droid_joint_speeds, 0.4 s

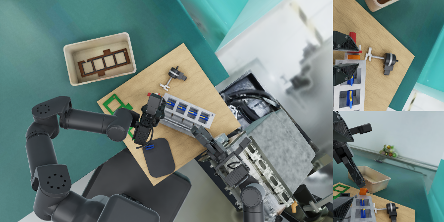R joints -11 -55 26 -108 -119 40 5, 413 -60 264, 33 92 -23, 17 -30 -94, 100. L joints -41 45 -70 -122 102 9 83, 433 117 160, 58 7 -81, 16 -99 3, 26. Camera 356 33 1532, 4 3 -100, 50 -87 0

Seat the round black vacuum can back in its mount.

[0.00, 0.00, 0.00, 0.00, 0.00, 0.00, 0.00, 0.07, 0.00, -0.05, 0.28, 0.26, 0.50, -0.25, -0.09, 0.45]
